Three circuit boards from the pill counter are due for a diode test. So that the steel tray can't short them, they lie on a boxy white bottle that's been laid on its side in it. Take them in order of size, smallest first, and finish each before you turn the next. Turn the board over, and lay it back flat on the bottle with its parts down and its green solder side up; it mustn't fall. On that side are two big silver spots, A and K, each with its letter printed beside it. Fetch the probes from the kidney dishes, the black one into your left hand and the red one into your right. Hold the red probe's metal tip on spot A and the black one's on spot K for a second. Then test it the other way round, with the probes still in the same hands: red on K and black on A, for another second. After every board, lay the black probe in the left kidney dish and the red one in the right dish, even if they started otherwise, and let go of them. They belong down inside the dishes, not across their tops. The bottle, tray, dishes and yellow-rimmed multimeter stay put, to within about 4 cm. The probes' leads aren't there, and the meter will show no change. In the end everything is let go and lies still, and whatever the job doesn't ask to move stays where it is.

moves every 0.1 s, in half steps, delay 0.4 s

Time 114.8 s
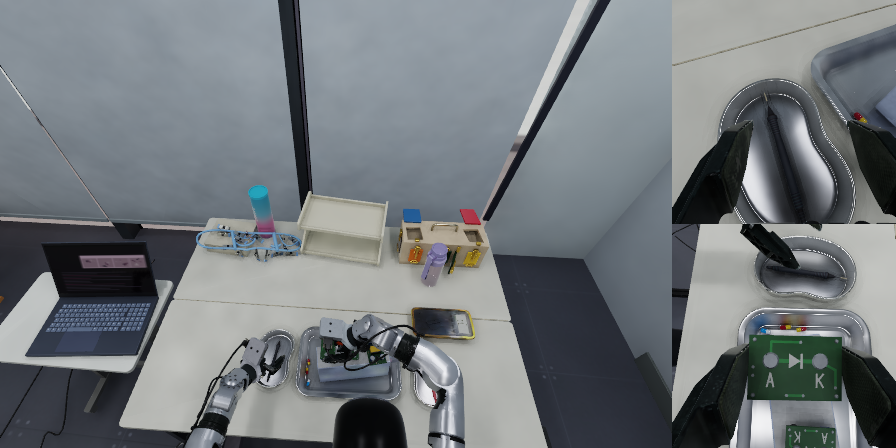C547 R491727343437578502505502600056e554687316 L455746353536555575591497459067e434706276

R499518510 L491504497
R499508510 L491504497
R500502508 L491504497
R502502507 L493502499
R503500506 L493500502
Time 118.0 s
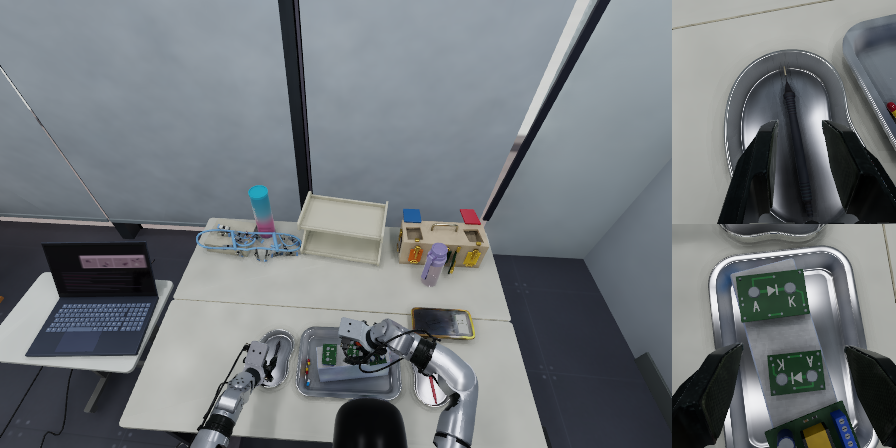C547 R514730346441579518527499596068e569689310 L453751353527560576594499467031e434709276

R618496483512542522500e553488381
R603510488516552518500
R592520494519560515500
R566544494514564514500
R556558496513568512500
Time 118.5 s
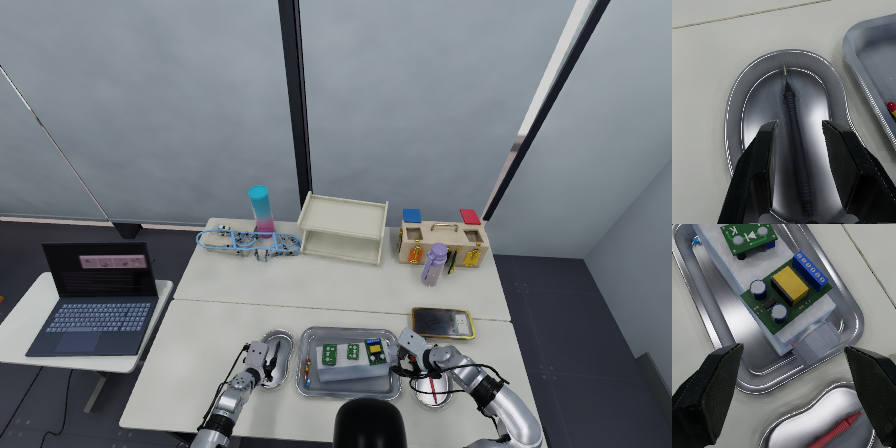C547 R546732340442571540558501582068e591690288 L453751353527560576594499467031e434709276

R548564493510568510500
R549564492509566505500
R538552492504552504500
R534544491502540504500
R522524491500524500500
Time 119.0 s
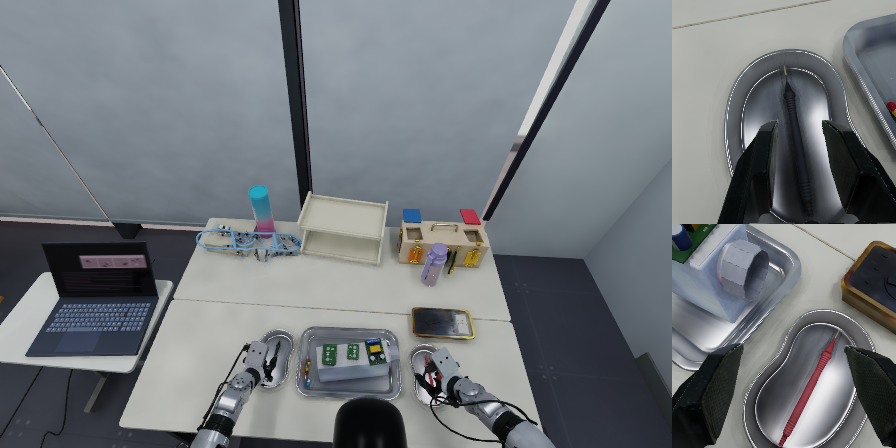C547 R563743339465562570589499545068e594688275 L453751353527560576594499467031e434709276

R513514493497512500500
R507508493
R503508491
R503508491
R503508491
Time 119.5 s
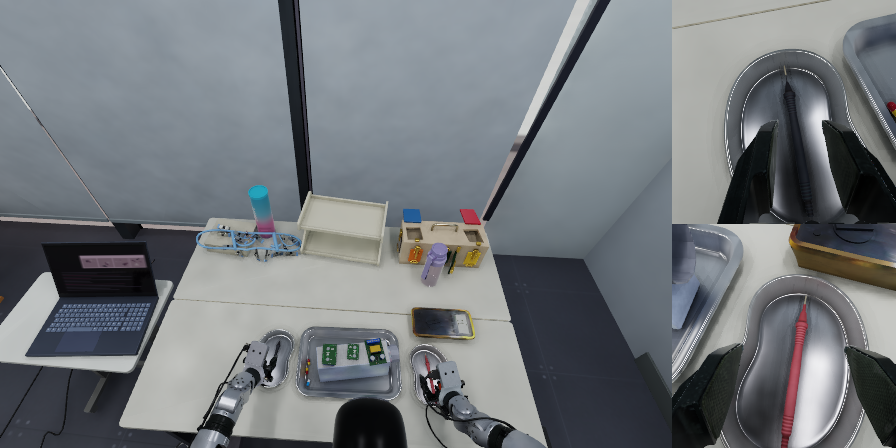C547 R568750339484558580598500520068e595693275 L453751353527560576594499467031e434709276

R504506493
R503504494
R503502497
hold
hold
hold
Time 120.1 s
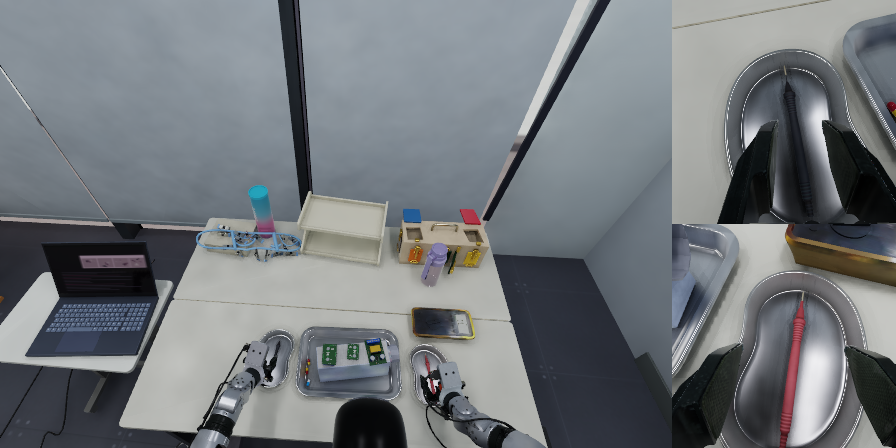C547 R568751338484559579598501519068e595693275 L453751353527560576594499467031e434709276

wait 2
R503520506496514499461 L503520506496484502500
R504540510491530497461 L503540511490470502500
R503548508491526497476 L509550508490476502500
R506544506494514497494 L506550500493488502500
R507534504 L499542499496494502500
R503526503 L499530501
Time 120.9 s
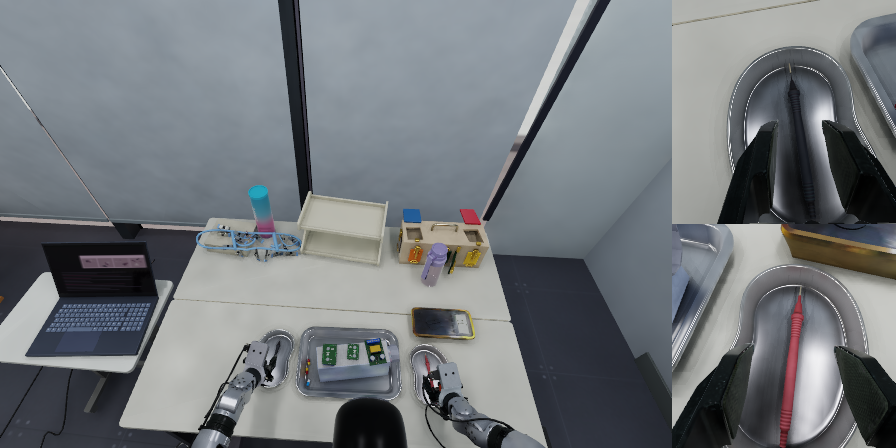C547 R568754338490562578599501512035e595695276 L453753354520561577597500475031e435711276

R500512503 L502514504
R496504504 L503504503
R496498504 L506498503
R496498504 L506498503
R496498504 L506498503
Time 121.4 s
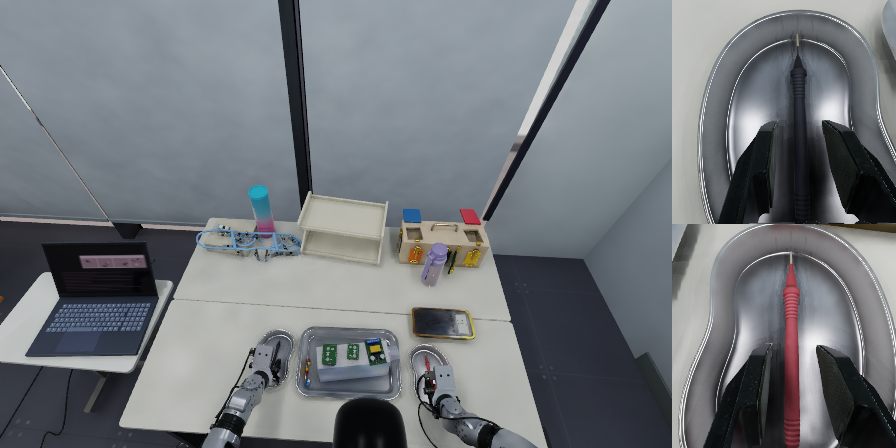C547 R569762338497565576600500504030e594702278 L453762354514565575598499482031e437716278

R496498504 L506498503
R494498503 L506498503
R497498503 L504498501
hold
hold
hold
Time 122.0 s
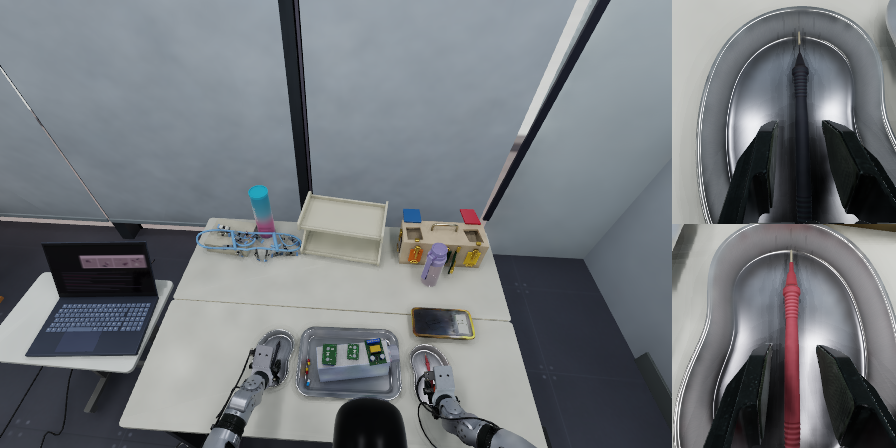C547 R569762339496564576600500505030e594703278 L453762354515564575598499482031e437717278

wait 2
R500498500501500501470 L500500500500500500469
R500498500501500501470 L500500500500500500469
R500500500500500500485 L500500500500500500484
R500502497499500499492 L500502500500500500493
R500502497499500499492 L500500500500500500493
R499500499500500500492 L500500500500500500493
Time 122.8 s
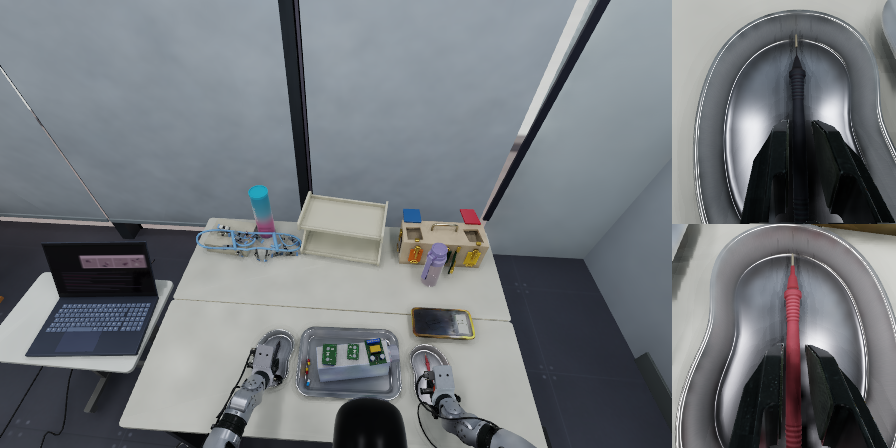C547 R569762339496563577600500505008e594703278 L454762354515564575598499481009e437717278

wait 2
R497462500503490500492 L500468500503508500493
R496426502507478501492 L501434499506516500493
R477394506504454501492 L510398498504538498493
R454386511499436504492 L523380500503556497493
R444392510494426503492 L527382495499564499493
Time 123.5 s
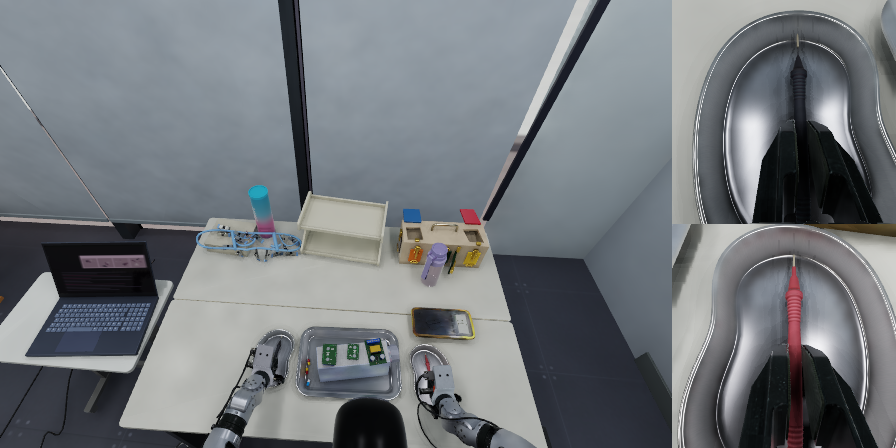C547 R569760339495564577600499506009e594700278 L453761354516564575598500480009e437714279

R444400507492426500492 L525388494497566497493
R441408507490428496492 L524402490493566504493
R441412507488428489492 L521418484489564512493
R415432502484432479492 L526448478481558523493
R401448496484438471492 L529468475477554530493
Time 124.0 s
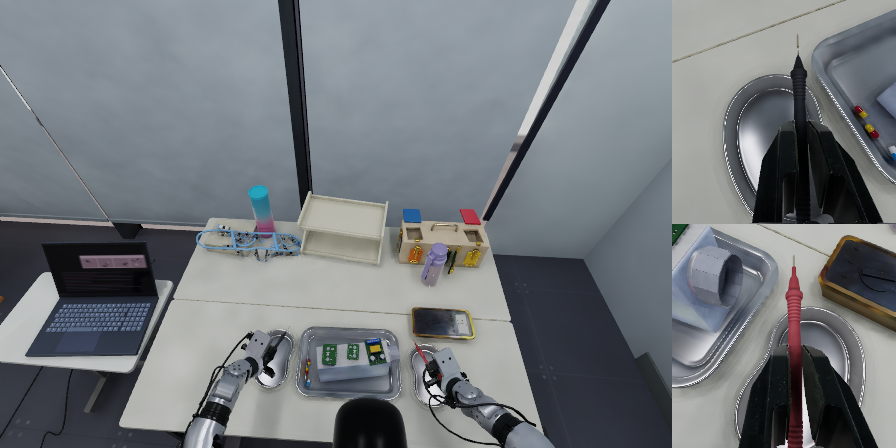C547 R560736341459562567585501552009e593687277 L459736353546562563581500441009e434700282

R382474487479448461492 L539494474473548540493
R379494487478456457492 L542508474473544546493
R388508484478464457492 L539516477477536544493
R405508492482472461492 L535516481480530539493
R435508499488484472492 L522516488486520529493
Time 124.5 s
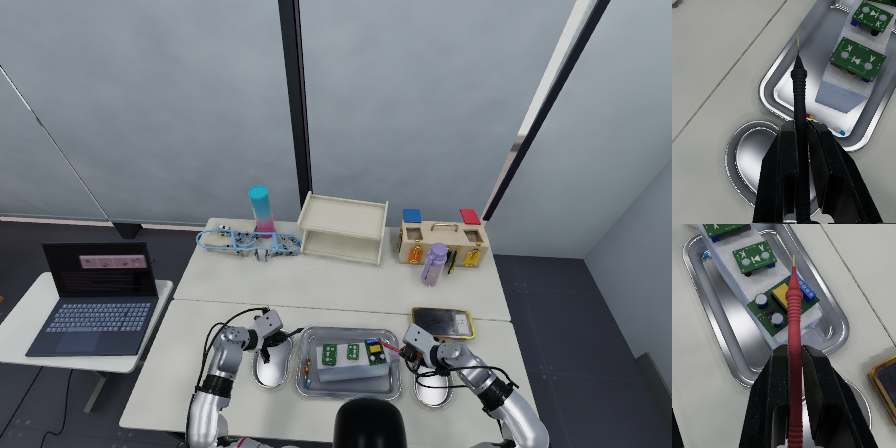C547 R536720341440574531542496591009e586688293 L470719350560574530541503409009e438694293

R455506504493490482492 L514514494490512519493
R480508506496498490492 L507514498496504510493e507480504
R486508506 L506512503e503480500
R493508507 L504516498
R493510504 L506520500
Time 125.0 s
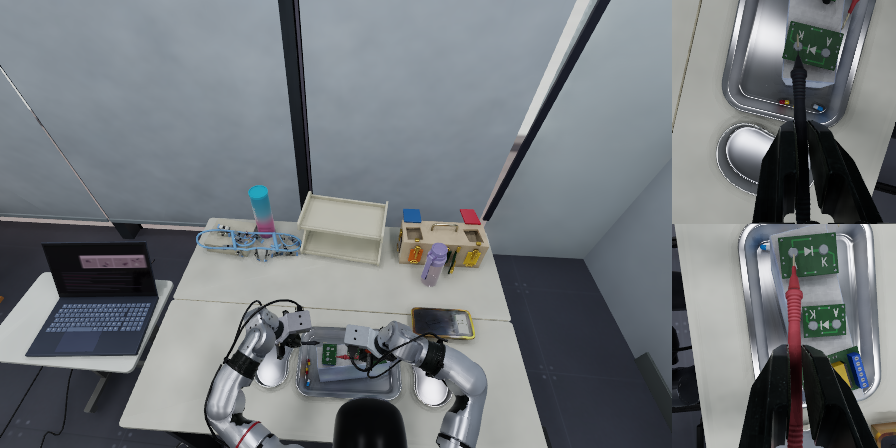C547 R514722337457590507517500599009e566683312 L478722346543590507518499402009e444691303

R494502506 L503508503
R493496504 L502500504
R492492503 L502496504
R494492503 L502496504
R494492503 L502496504
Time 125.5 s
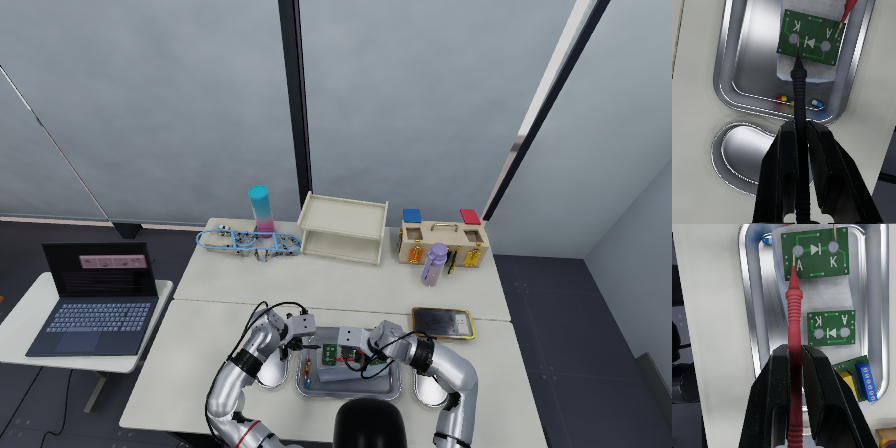C547 R513726338460591505517502599009e562684314 L478725346540591506518499402009e444689303

R494490503 L503496503
R494492503 L500496503
R496494502 L500498503
R497496500
hold
hold
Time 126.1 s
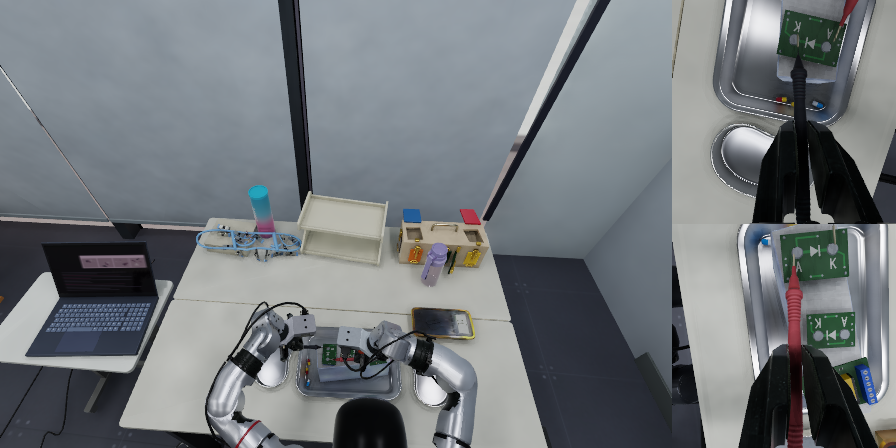C547 R512725338459591506517501599009e562684314 L478725346541591507518499402009e444689303

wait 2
R497504500 L499504499
R496508502 L497510497
R497510500 L497512497
R500512500 L499510499
R501512499 L499508499
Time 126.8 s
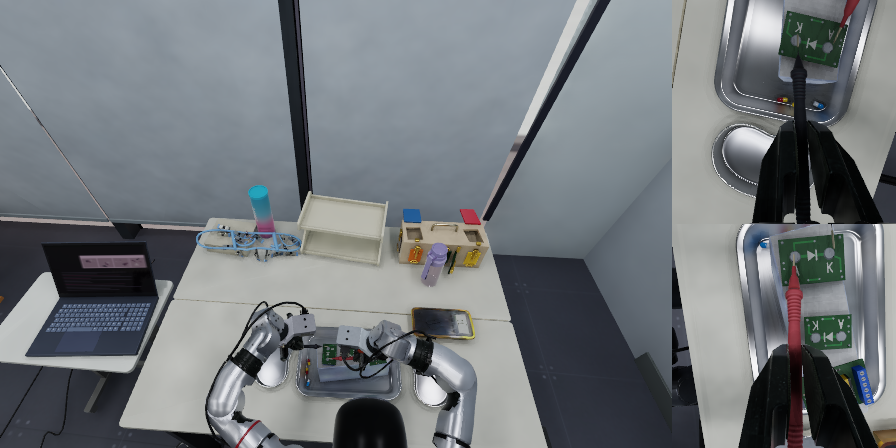C547 R512725338459591507517500599009e562684314 L478725347541591507518500402009e444690303

R500510497 L499508499
R500510497 L500508497e500488497
R500510497 L499506499e500486497
R500510497e504494498 L498510496
R500508497e504492496 L498512496
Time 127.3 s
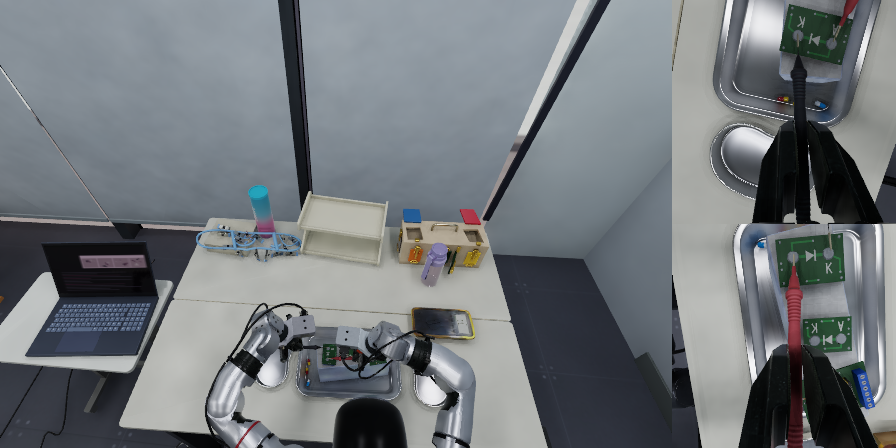C547 R512726339459591507518500598009e562684314 L478727347541591507518499402009e444690303

R501508496 L497506497
R504506498 L497504497
R506506500 L497504497
R507506498 L496504499
R507506498 L496504499
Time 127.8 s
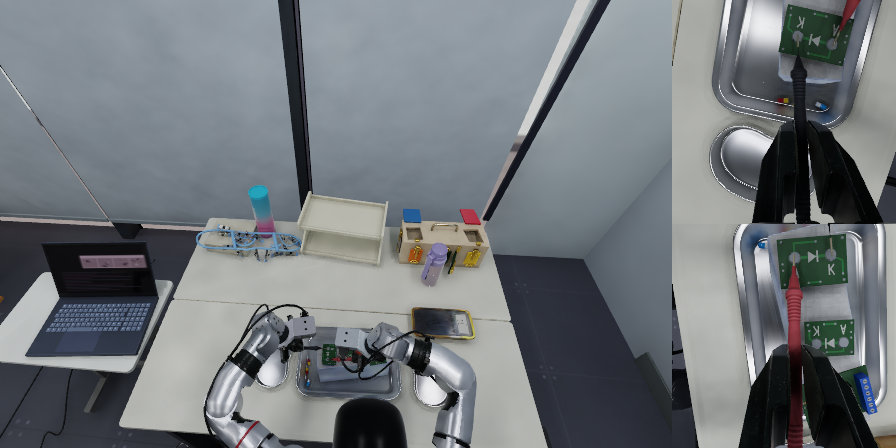C547 R511727338459591507516500599009e562684314 L478727347541591507517500402009e444689302

R506506497 L497506497
R504506498 L497506497
R504506498 L497506497e501488499
R504506498 L499504499e503488500
R503506500 L497506497
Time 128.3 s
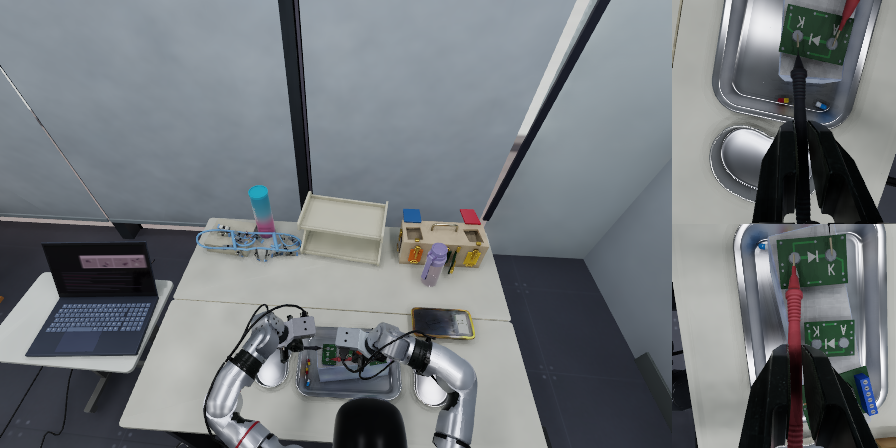C547 R511727338458591507516500599009e562684314 L478728347541591507517500401009e444688302

L499504499
hold
hold
hold
hold
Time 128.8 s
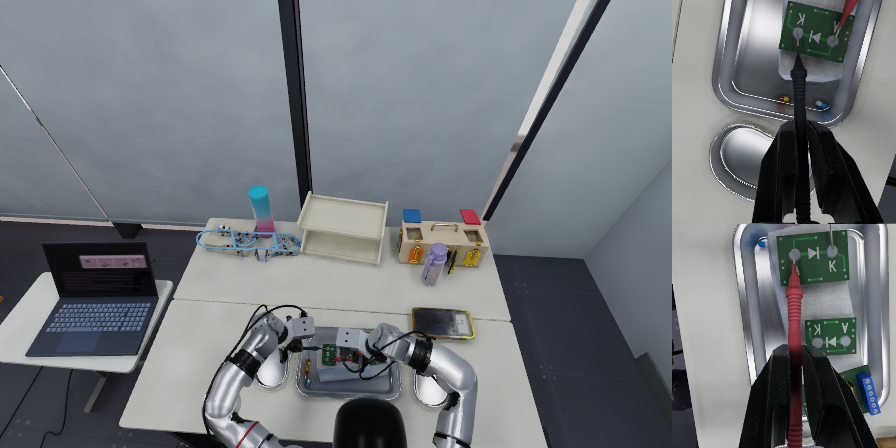C547 R511728338458591507517500599009e562684314 L478728347541591508518500402009e444687302

hold
hold
hold
R499490499 L501490501
R499480499 L501480501
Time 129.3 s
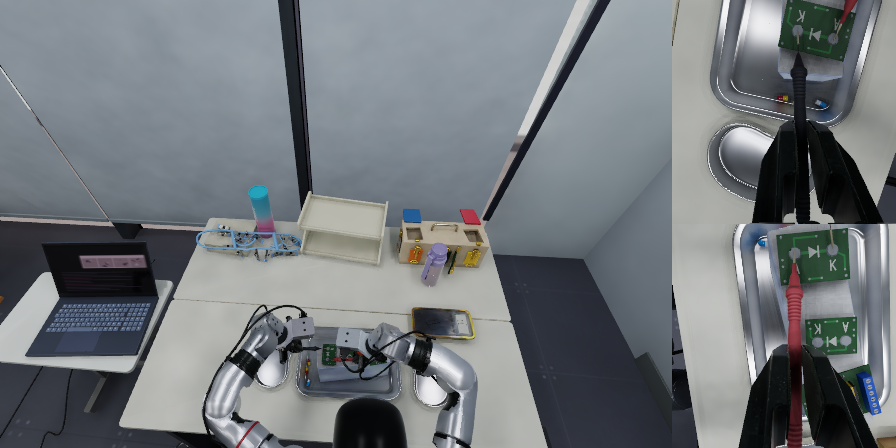C547 R511728338459591507517500599009e562684314 L478728347541591507518500402009e443687301

R510474510 L491474489
R517472522 L481474479
R515476539507498504492 L485482466
R507484548507498504492 L498488462
R492488543506498503492 L514494471
R481490534506498503492 L522496485
R482492522506498503492 L518498495
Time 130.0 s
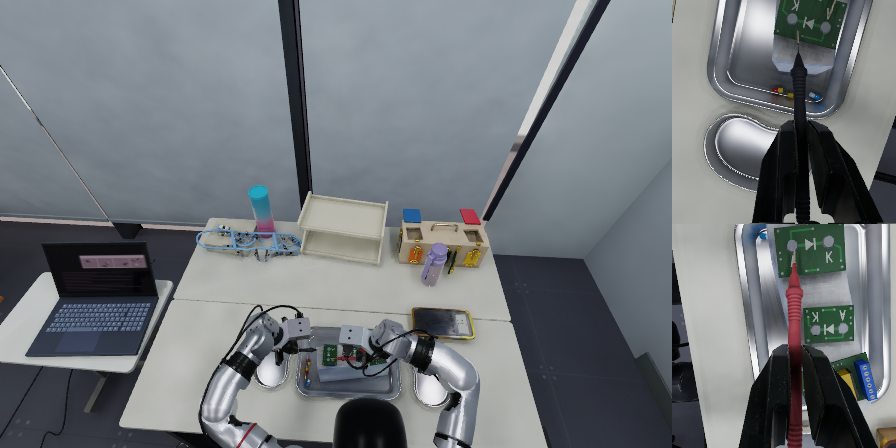C547 R515726340460592504517503598009e562682314 L474725343540591507519499402009e442686299

R490492516507500501492 L511500500
R495494509507498501492 L506500503
R496496507506498503492 L503502503
R496498507506498503492 L503502503
R496496507506498503492 L503504503
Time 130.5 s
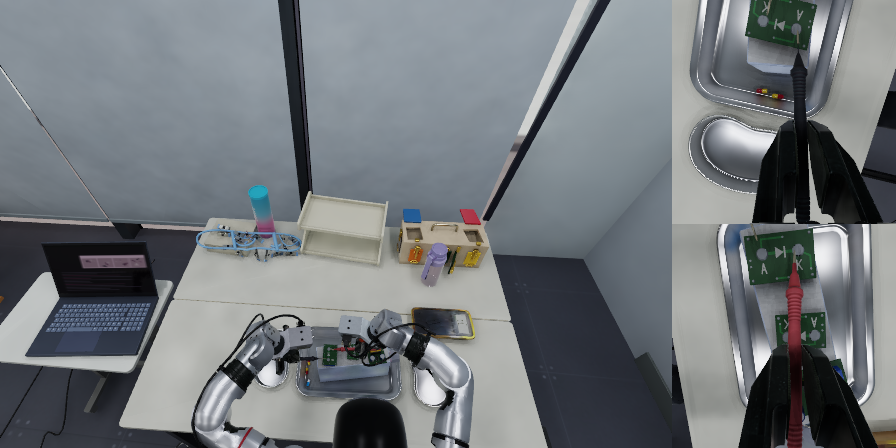C547 R513726345459591504517503598009e559682314 L477726339540591506518498402009e440685296

R494494506506498503492
R494490506506498503492 L503498503
R494490506 L503494503
R494490506 L503496503
R494490506 L501496501
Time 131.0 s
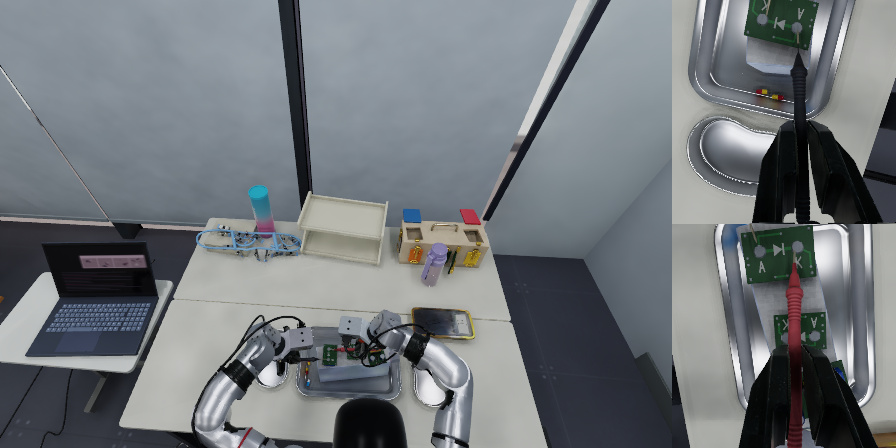C547 R513728345460591504517503598009e559683315 L477727339540591506518498402009e440685296

R496492504 L501496501
R497492506 L501496501
R499494504 L500496503
R500496503
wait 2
R501502499 L500504500
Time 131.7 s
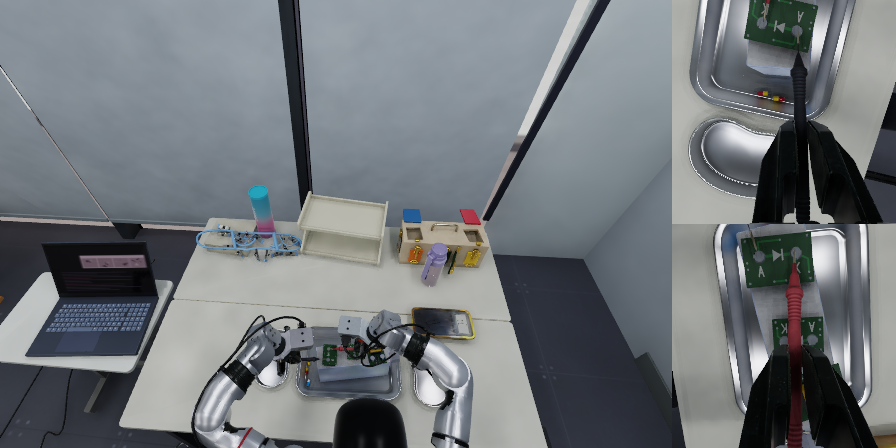C547 R513727346459591506517501599009e559683315 L477727339541591507518499402009e440685296

R500506497 L503508500
R500508497 L503510500
R500510494 L503508500
R500512494 L503508500
R500512494 L504508498
R501510496 L503506497
R501508496 L503504497
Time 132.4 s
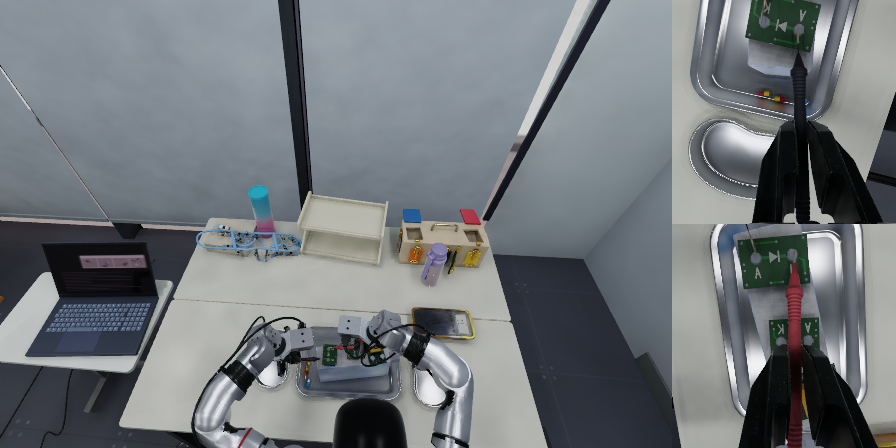C547 R512727346459591507516500599009e560683315 L477728339541591507518500402009e440686296

R501506496 L500504497
R500506497 L500504497
R500508494 L500506497
R500508494 L500506497
R501508496 L499506499
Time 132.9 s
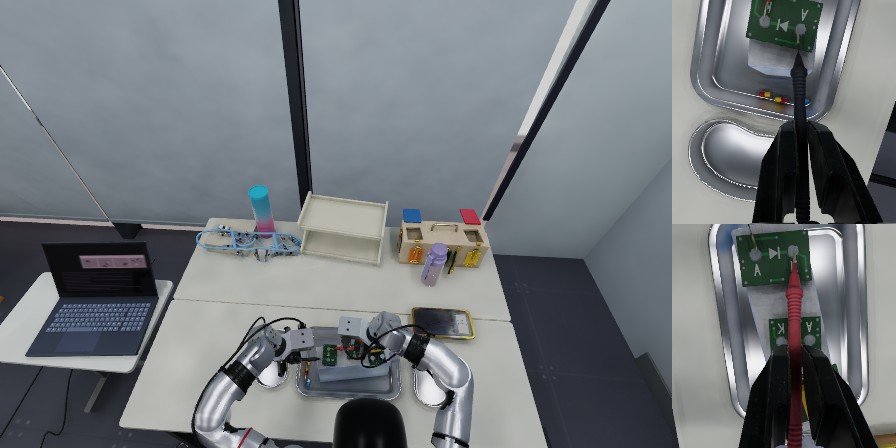C547 R513728346459591507517499599009e560683315 L477728339541591508518500402009e440686296

R501506496 L499506499
R501506496 L499506499
R503506497 L497506497
R503506497 L497506497
R501506499 L499504499
